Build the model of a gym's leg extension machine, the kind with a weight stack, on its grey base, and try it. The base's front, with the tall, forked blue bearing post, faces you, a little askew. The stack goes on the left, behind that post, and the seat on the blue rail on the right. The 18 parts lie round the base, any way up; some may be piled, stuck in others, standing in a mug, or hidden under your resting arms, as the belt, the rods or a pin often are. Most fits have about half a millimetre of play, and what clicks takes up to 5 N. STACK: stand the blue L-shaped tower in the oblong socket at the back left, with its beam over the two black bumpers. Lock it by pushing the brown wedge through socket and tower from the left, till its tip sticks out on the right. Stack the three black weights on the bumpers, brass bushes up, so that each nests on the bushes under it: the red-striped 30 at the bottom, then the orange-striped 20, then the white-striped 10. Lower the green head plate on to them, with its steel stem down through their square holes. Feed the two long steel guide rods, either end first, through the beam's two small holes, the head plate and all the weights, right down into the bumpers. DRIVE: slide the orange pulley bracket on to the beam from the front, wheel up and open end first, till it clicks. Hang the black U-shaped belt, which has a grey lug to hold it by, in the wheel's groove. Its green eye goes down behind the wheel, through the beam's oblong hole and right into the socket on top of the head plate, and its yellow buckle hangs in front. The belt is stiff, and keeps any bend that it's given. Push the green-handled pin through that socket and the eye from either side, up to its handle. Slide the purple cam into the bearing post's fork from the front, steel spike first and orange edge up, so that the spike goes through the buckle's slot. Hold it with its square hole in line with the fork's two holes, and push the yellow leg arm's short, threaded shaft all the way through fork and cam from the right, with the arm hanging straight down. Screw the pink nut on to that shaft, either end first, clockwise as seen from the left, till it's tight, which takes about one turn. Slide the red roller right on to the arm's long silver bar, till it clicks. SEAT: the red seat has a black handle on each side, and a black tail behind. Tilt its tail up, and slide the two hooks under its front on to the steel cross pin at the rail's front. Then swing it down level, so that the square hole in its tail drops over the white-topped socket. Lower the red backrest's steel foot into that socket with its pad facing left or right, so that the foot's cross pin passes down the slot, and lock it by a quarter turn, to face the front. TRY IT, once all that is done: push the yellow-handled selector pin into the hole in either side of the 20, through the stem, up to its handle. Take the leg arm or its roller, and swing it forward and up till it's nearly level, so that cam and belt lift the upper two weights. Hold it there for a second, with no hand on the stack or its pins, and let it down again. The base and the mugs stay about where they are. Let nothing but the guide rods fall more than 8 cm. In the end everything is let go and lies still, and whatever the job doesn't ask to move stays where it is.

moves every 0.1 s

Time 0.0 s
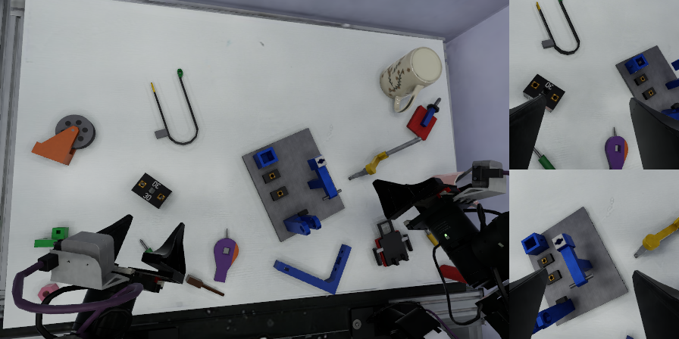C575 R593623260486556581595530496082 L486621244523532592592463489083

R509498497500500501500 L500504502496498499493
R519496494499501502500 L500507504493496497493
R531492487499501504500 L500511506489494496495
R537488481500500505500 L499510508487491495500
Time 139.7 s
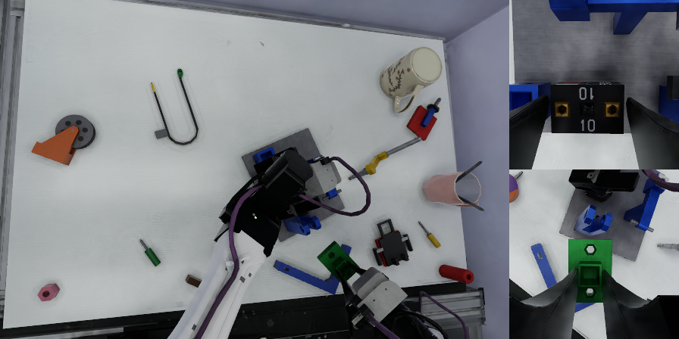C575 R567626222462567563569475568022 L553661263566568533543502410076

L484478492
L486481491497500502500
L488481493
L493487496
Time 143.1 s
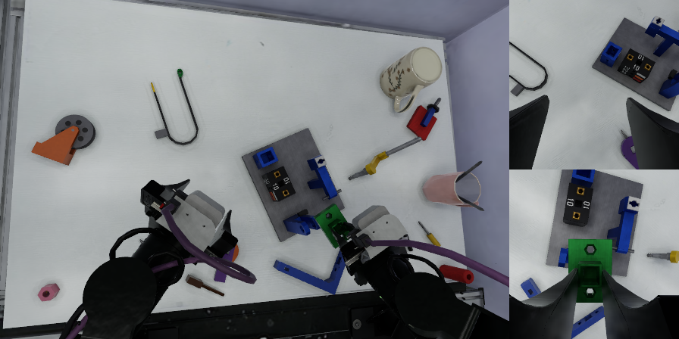C575 R563623241471569566581481556022 L506617253555533577583490445076

R473500537496507511490 L475494490504488488500
R473500536496507512490 L478499490504489488500
R473504538497508512490 L482501492503490490500
R475506537497508512490 L488503495502492491500
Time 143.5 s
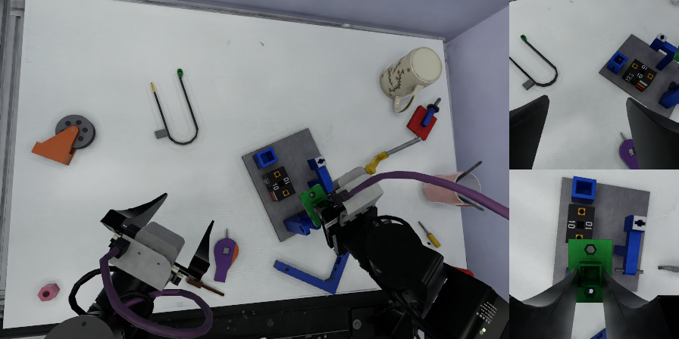C575 R557628251473572564586488550022 L499613248549523584587486453076

R477504533498507511490 L492505498501494493500
R479503531498506511490 L494508502500496495500
R482501527499505511490 L496510504499497496500
R485498523500504510490 L499510505498498497500
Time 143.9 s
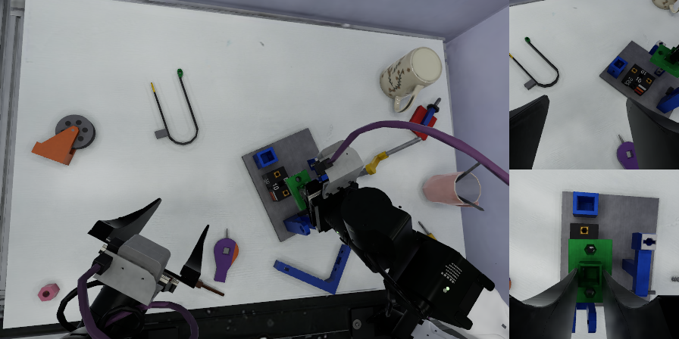C575 R553633259474574562589494545022 L497612247547519586588484455076

R488499517501503509490 L500511505498498498500
R490500512502502508490 L500511505498498498500
R491500510502501507490 L500511505
R493503508501501506490 L500510504
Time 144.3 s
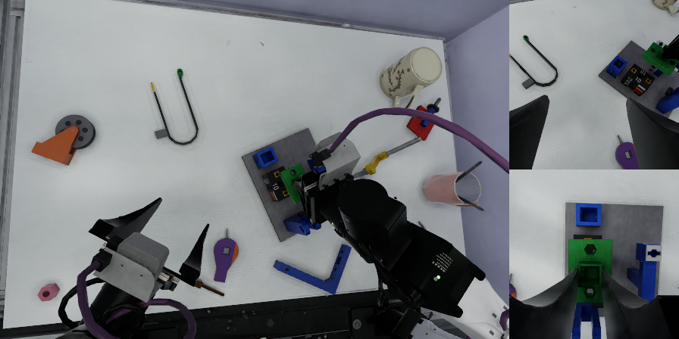C575 R551634261471572563590497544022 L497613247547519586588482456076

R496509506500501504490 L500505504
R498513504499501503490 L500501503
R499515503
R498512503
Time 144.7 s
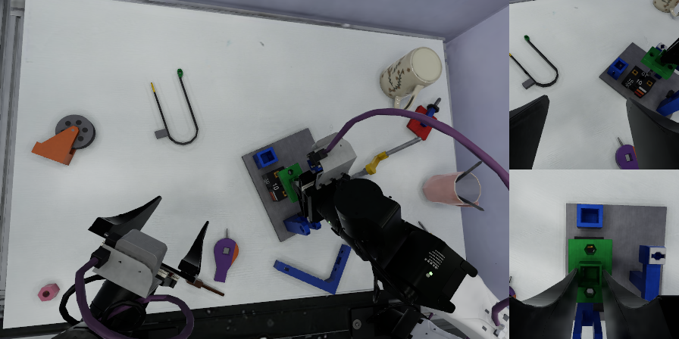C575 R550636262471572563590497544022 L497614248546519587588481457076

R498508504500501503490
R498505504500501503490
R498503504500501503490
R499503504500501503490 L500502499
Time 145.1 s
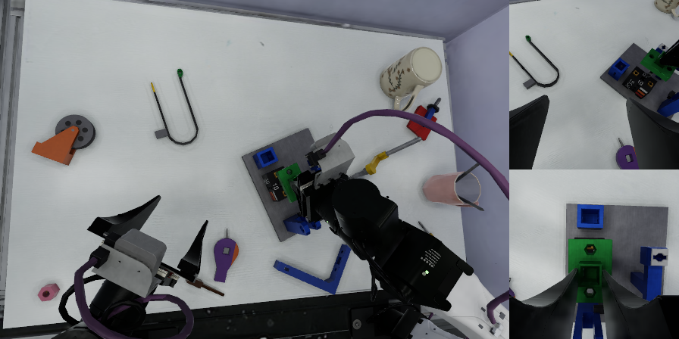C575 R550637262471572563590498544022 L497614248546519587588481457076

R499504503
R499504503
R500503502
R499501502
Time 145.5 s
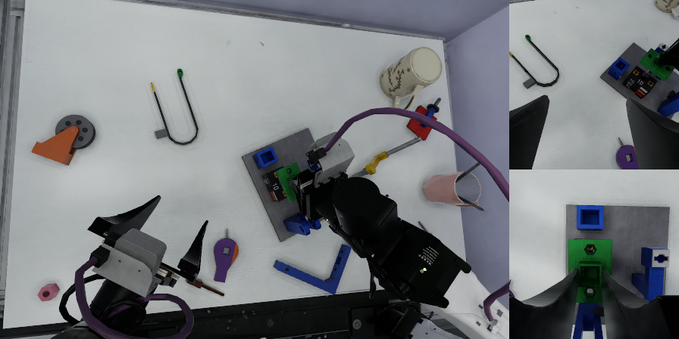C575 R550638262470571563590499543022 L497614248546519587588481457076

hold
hold
hold
hold
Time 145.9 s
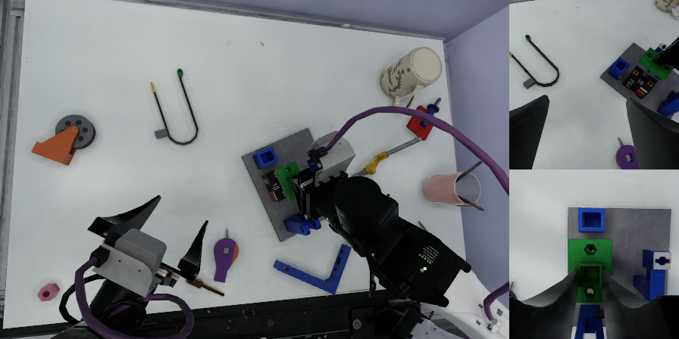C575 R550638263470571564590500543022 L497614248546519587588481457076

hold
R501503499
R501506499
R501508499
R501508499
R500505500
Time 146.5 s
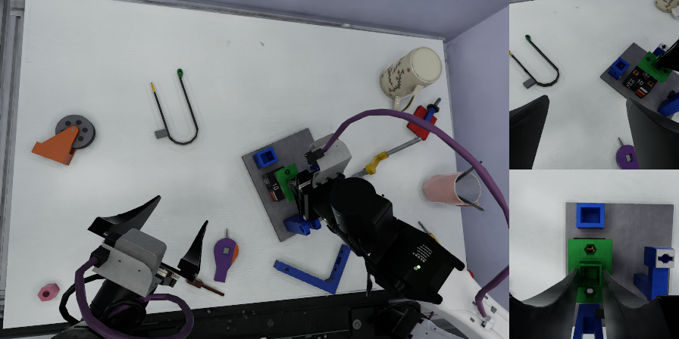C575 R550641262470572563590500543022 L497614248546519587588481457076

R499503501
R498502500
R497502498
R500502500
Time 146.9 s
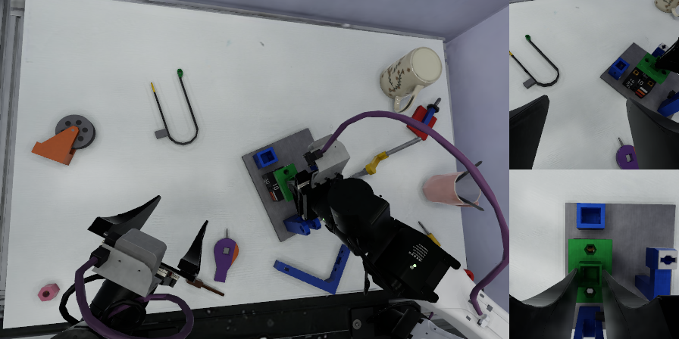C575 R550642262470571563590500543022 L497614248546519587588481457076

R502501501
R501501501
R498501498
R498503499
R499504500
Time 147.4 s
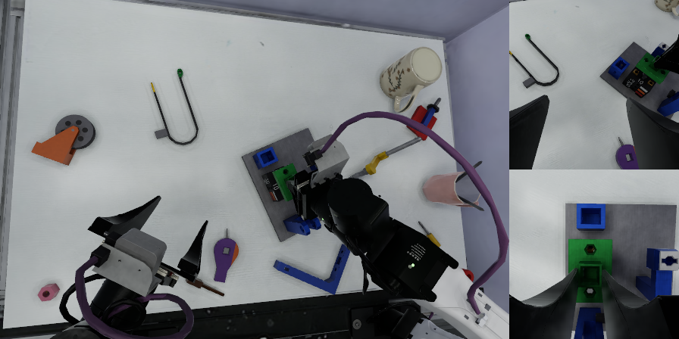C575 R550643262470571563590500543022 L497614248546519587588481457076

R501504501
R501503500
hold
hold
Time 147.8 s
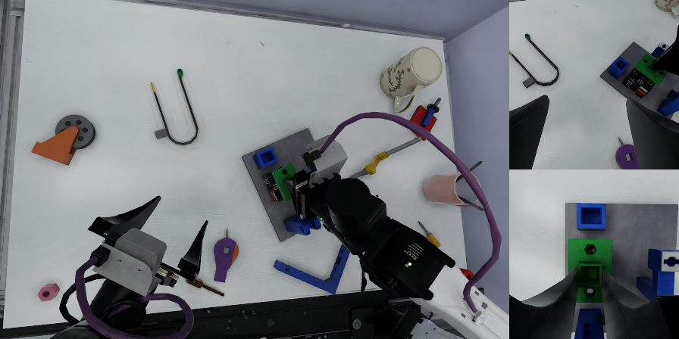C575 R550644262470571563590500543022 L497614248546519587588481457076

hold
R500505500
R500510500
R500514500
R500515500
R500511500
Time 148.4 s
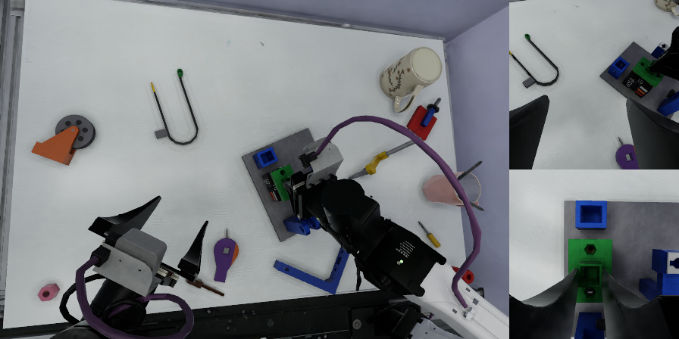C575 R550647262469571564590501543022 L497614248546519587588481457076

R500510500
R500509500
R500509500
R500510501
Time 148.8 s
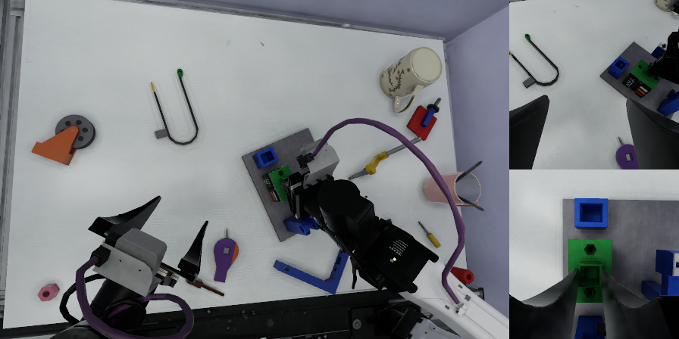C575 R550650262469571563590501543022 L497614248546519587588481457076

R500510500
R500510500
R500507500
R501504500
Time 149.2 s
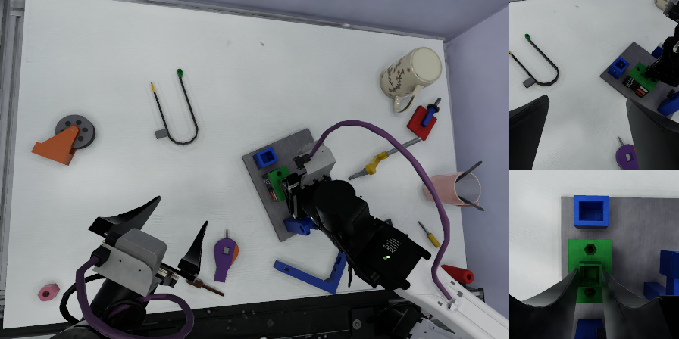C575 R550653262469571563590501543022 L497614248546519587588481457076

R501502500
R501502500
R501502500
R501502500
R501502500
R500502500
R501502500
R501502500
R501502500
R501502500
R501502500
R501502500
R501501500499500499520
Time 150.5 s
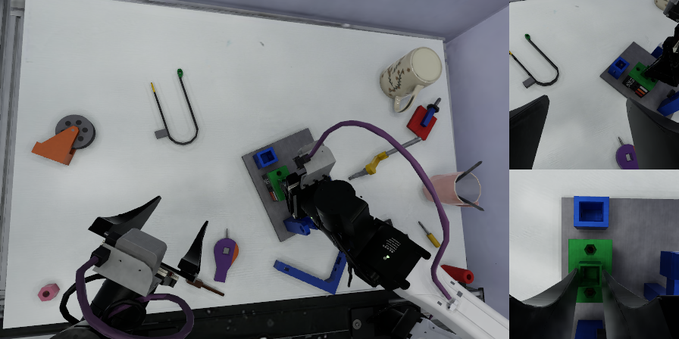C575 R550653263469571564590501543022 L497614248546519587588481457076

R501500500500500500520
R501500500500500500519
hold
R501498499
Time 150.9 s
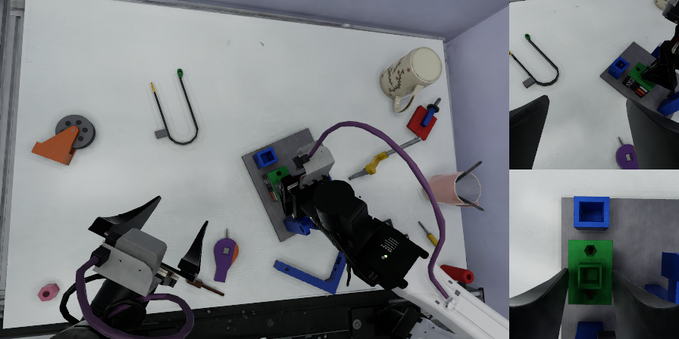C575 R550653263469570564590501543041 L497614248546519587588481457076

R501497499
R503494495
R504489490
R506485485
R509480481
R511476479
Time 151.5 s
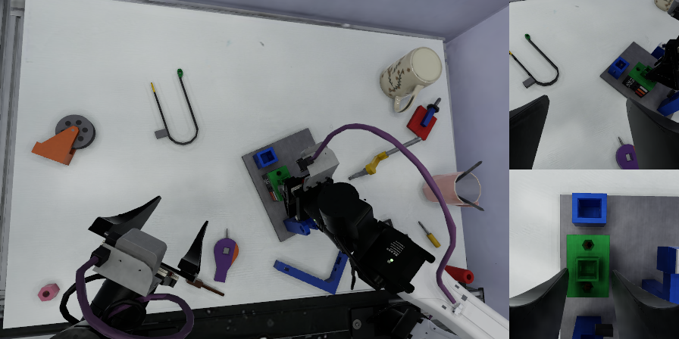C575 R551651261469570564590500543041 L497614248546519587588481457076

R509477478
R507484481
R505493485
R505498488497501498500
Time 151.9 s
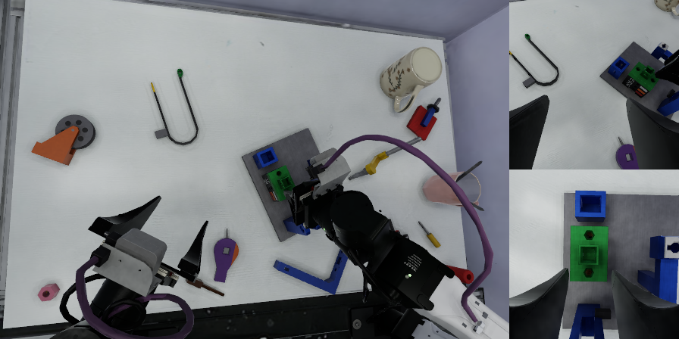C575 R552646259468569565590500543041 L497614248546519587588481457076

R504500490497501499500
R503499491
R502497492
R502497493
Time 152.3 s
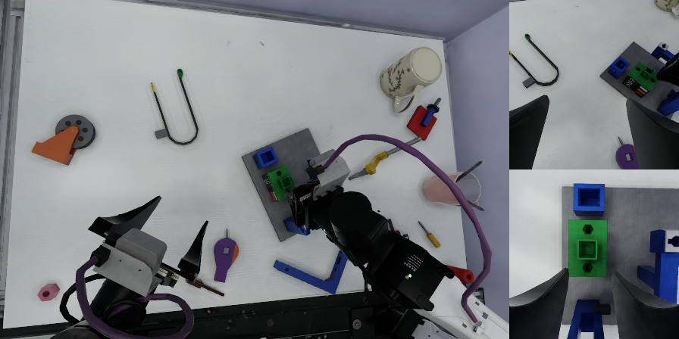C575 R553647257470571564590500543041 L497614248546519587588481457076

R501496494
R501496497
hold
hold
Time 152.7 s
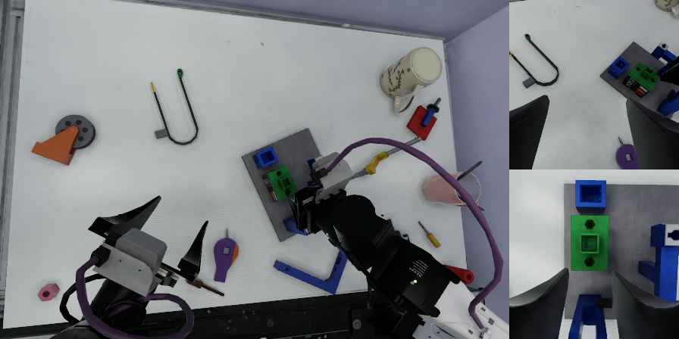C575 R553645256469571563590501543041 L497614248546519587588481457076

hold
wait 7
R501496492500496498508
R503490482499492498508
R506484469499488496506
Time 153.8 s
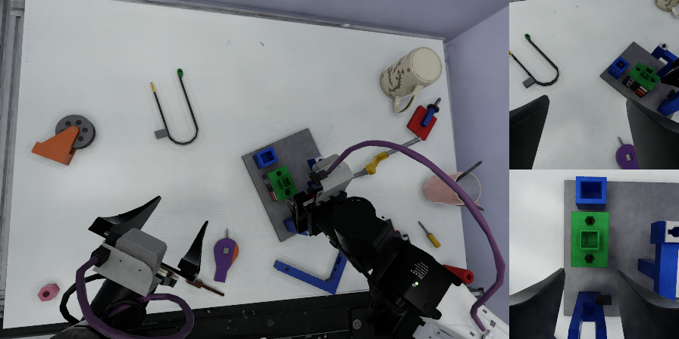C575 R554645255470571563590500543048 L497614248546519587588481457076

R509478460499483495500
R509478459498482495500
R512488456497481494500
R515499453495480492500
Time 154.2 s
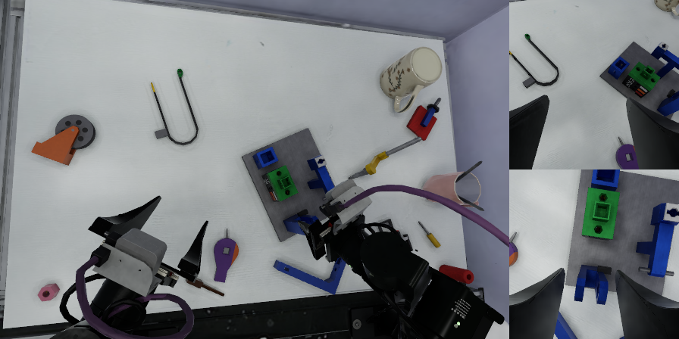C575 R557637243462571559583497556049 L497614248546519587588481457076

R516506451494480491500
R517513452494480492500
R517518455494482493500
R518524455493482494500
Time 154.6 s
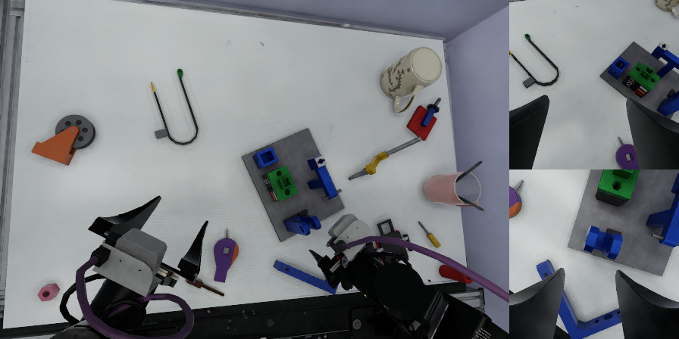C575 R563640230458576550572494569049 L497614248546519587588481457076

R517526457493483494500
R516526459493483495500
R517527460493484495500
R517527461493484495500
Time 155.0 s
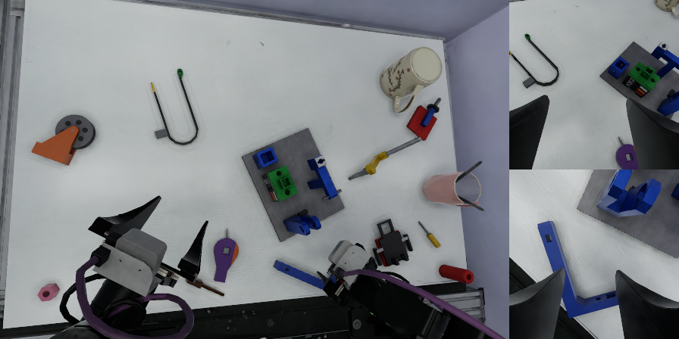C575 R570647219457580541563494578049 L497614248546519587588481457076

R517528461493484496500
R516526464493484496500
R511520472494487497500
R509516476494489497500
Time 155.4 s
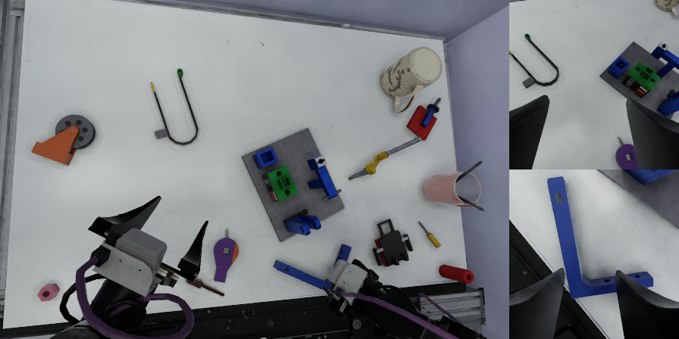C575 R575654210456583533554496584049 L497614248546519587588481457076

R507515479495490498500
R508516479495490498500
R508514481495491498500
R505511484496492498500
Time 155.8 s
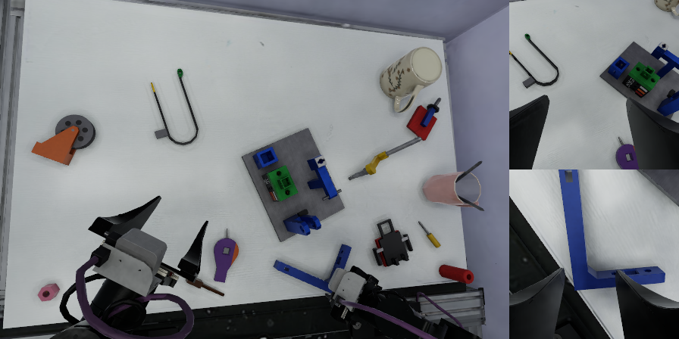C575 R578658206455585529549497587049 L497614248546519587588481457076

R503509486496493498500
R503509487496493498500
R504509488496494498500
R504509488496494498500
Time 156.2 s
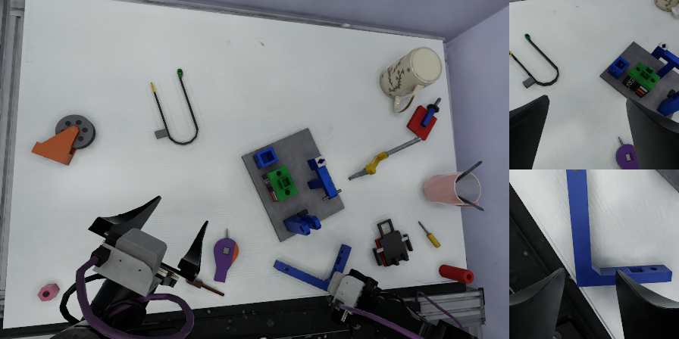C575 R579660204455585526547497588049 L497614248546519587588481457076

R504509487496494498500
R503507488496494499500
R502505490496495499500
R501504492497495499500
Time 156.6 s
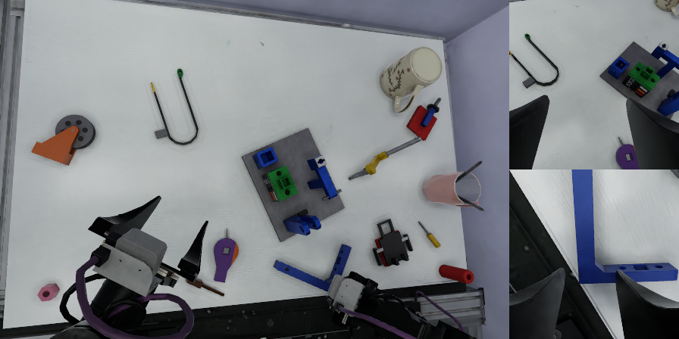C575 R580661203455585525545498589049 L497614248546519587588481457076

R501504493497496499500
R501504493497496499500
R500503493497496499500
R500502494497497499500
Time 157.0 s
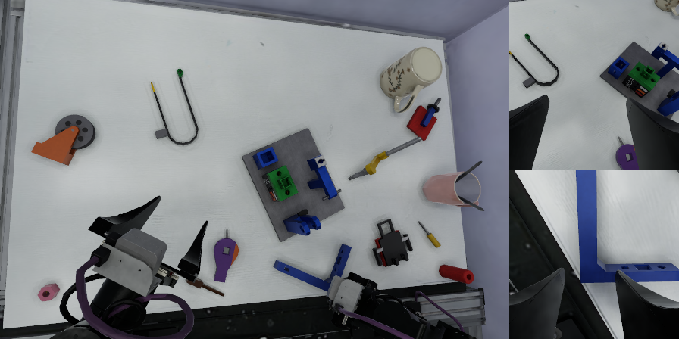C575 R580662202454586523543499590049 L497614248546519587588481457076

R500502496498498499500
R500501498
hold
hold
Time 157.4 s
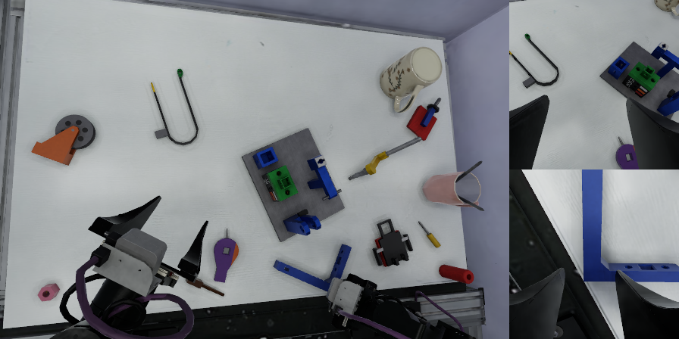C575 R580662201454586521542500591049 L497614248546519587588481457076

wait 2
R497506502
R494512505500500498500
R491517506
R489517508
R488512509502500502500
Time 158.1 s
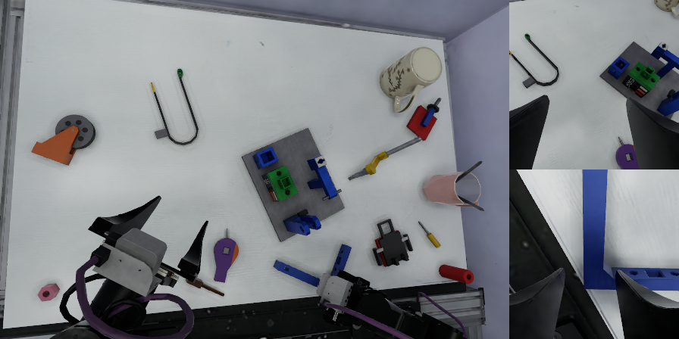C575 R580668201460590518541500591049 L497614248546519587588481457076

R488508509503500504500
R487505510504500505500
R488506509503501504500
R490505507503501503500
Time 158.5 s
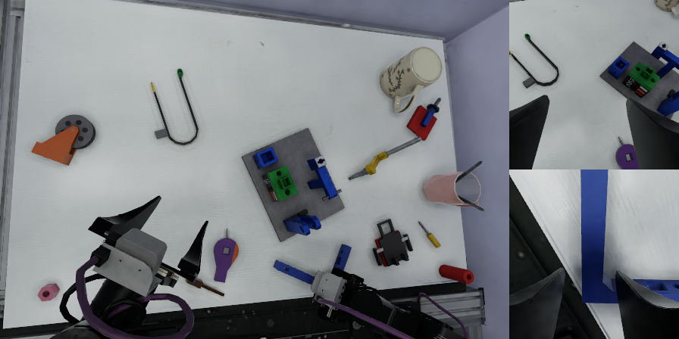C575 R578670202459589518540500591049 L497614248546519587588481457076

R490505507503501503500
R491505507503501503500
R492504507502502503500
R493502507502502503500
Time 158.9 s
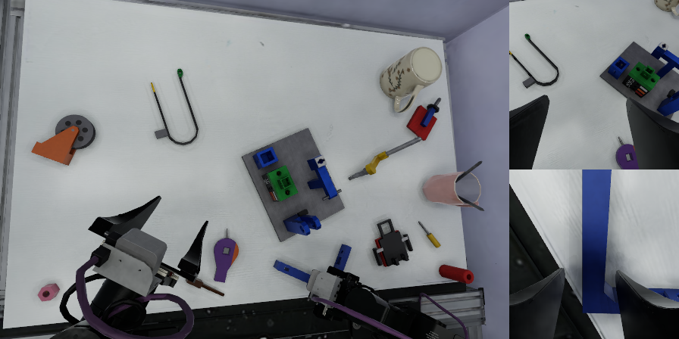C575 R577672202458589518540500592049 L497614248546519587588481457076

R494500506503502503500
R495499506503502503500
R496499505502502502500
R497499505502502502500
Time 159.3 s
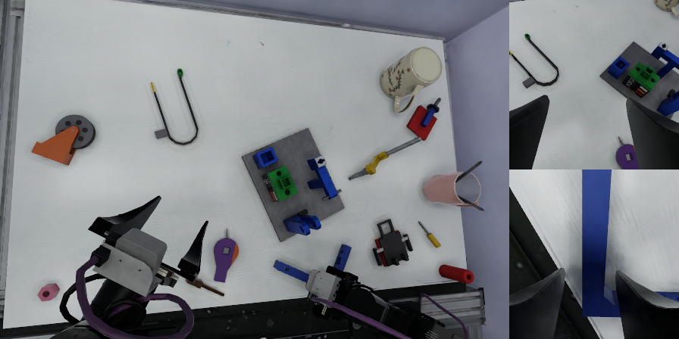C575 R576672202457588519540500592049 L497614248546519587588481457076

R497499505502502502500
R498499504
R499500502
hold
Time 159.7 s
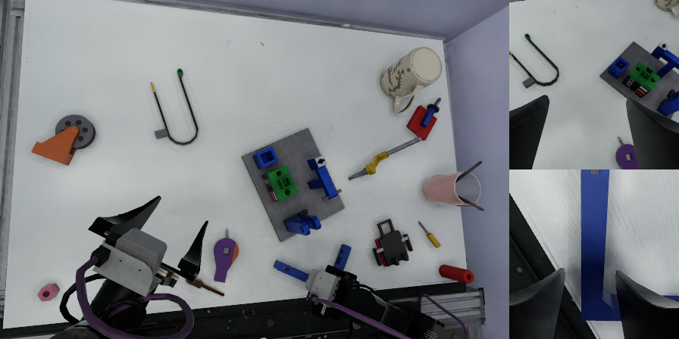C575 R575672203456587520540499592049 L497614248546519587588481457076

hold
hold
hold
R501500500500500500460
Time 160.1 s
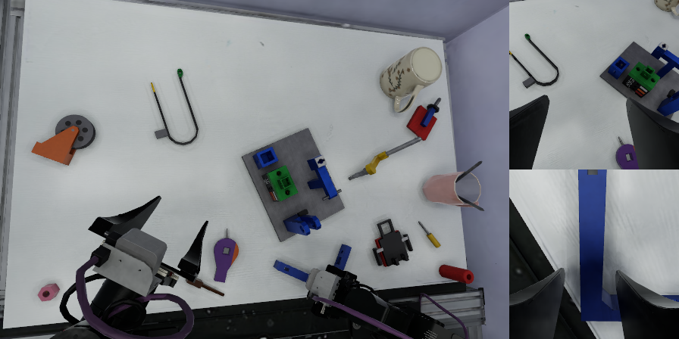C575 R575672203456587521541499591044 L497614248546519587588481457076

R501500500500500500460
R501500500500499500461
R500500500500499500480
R500499500499499500480
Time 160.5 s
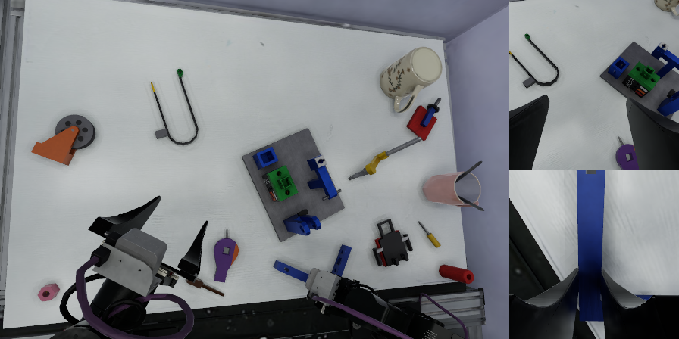C575 R575672203456587521541499591020 L497614248546519587588481457076

R500500499500499500480
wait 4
L505501503504502503461
L510502507507504506461
L516504512513506510473
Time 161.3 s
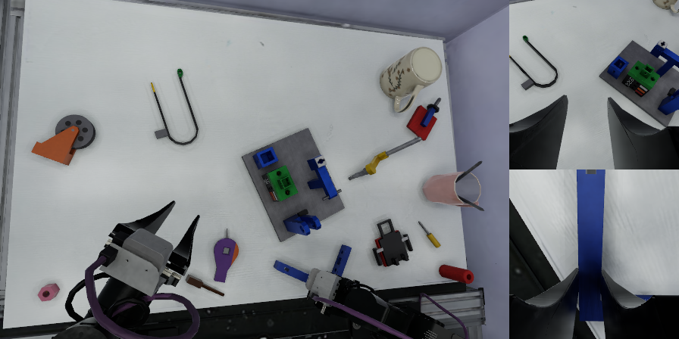C575 R575672203456587521541499591020 L499615248548519585587484454038

L519503516517507513500
L520500517522507514500
L520495517526507515500
R501491500 L520492515528506514500
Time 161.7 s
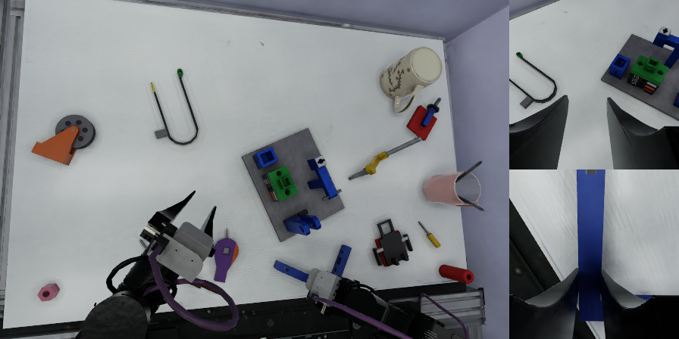C575 R575672203456587521541499591020 L506621252555516582583502444038

R501481500 L521487513530506514500
R499470501498501500490 L522485510531505513500
R494459504498503502490 L522485508531504512500
R485451509494507504490 L520485504530503511500
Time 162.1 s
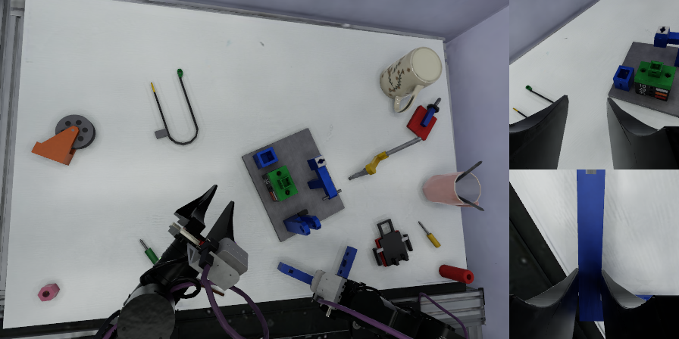C575 R576666204457588520542499591020 L515623254562506578575527439038

R482450510489511505490 L518484502529503510500
R485460506488511504490 L512482501525501507500
R484462505485512505490 L512482498525501506500
R485462503483513505490 L513484495525500505500
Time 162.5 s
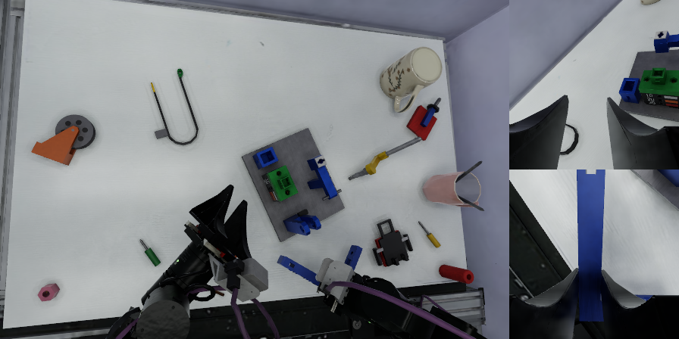C575 R571654207456588517550508586020 L521622253566496575568546442038

R486465504484512505490 L511486495522500504500
R483461507484514507490 L510487493522500504500
R484459505483514507490 L508483492523499504500
R486465503484512506490 L506484492520499503500
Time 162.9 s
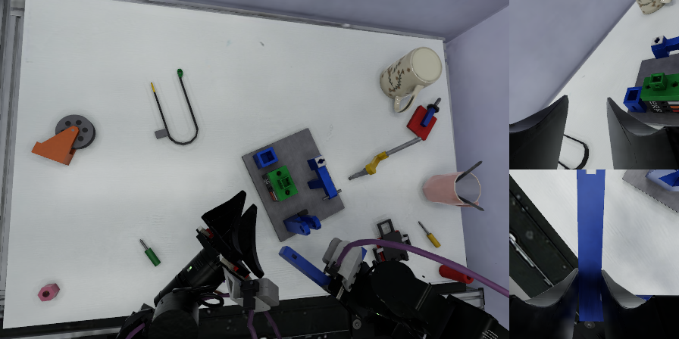C575 R567644211454588513560521577020 L526622250570488571562560449038

R484461506484513507490 L505485492517499502500
R485460506482514507490 L502485494515498500500
R488466504484512506490 L500488496511497499500
R486463507483513507490 L499491498508498499500
